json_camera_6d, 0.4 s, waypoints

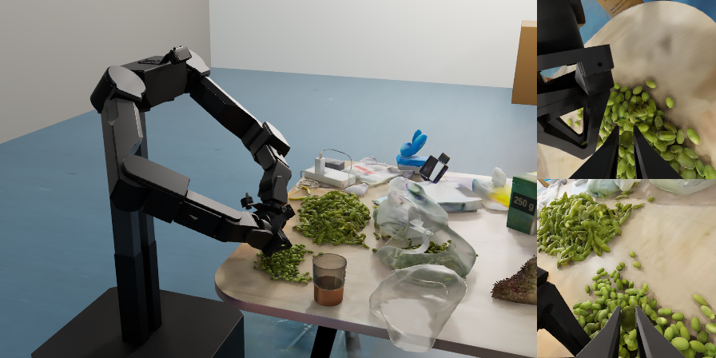R 51 178 1703, 64 32 70, 41 62 -67, 14. L 6 172 1730, -4 89 -45, -64 32 70, 13. Camera 818, 0 -94 -34
{"right": {"position": [0.051, 0.178, 1.703], "rotation": [0.646, -0.717, -0.264, 0.414, 0.619, -0.668], "gripper": 0.014}, "left": {"position": [0.006, 0.172, 1.730], "rotation": [-0.765, -0.317, -0.561, -0.643, 0.321, 0.695], "gripper": 0.013}}

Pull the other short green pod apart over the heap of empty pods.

{"right": {"position": [0.051, 0.174, 1.702], "rotation": [0.665, -0.704, -0.250, 0.396, 0.617, -0.680], "gripper": 0.012}, "left": {"position": [0.063, 0.104, 1.776], "rotation": [-0.765, -0.166, -0.623, -0.644, 0.241, 0.726], "gripper": 0.012}}
